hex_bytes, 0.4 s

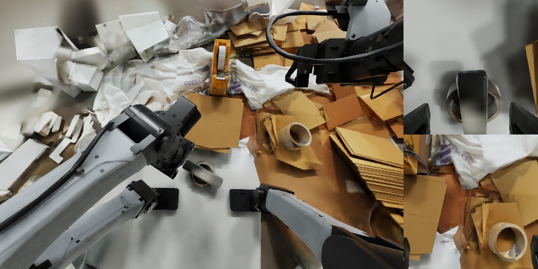R 238 249 218, -1 89 46, 100 0 1, 98. L -72 451 69, 8 100 -5, 52 1 86, 64. Camera 561, -1 95 32, 100 1 0

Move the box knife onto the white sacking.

8008008008008008000007D77F186A8187DB79D5B2
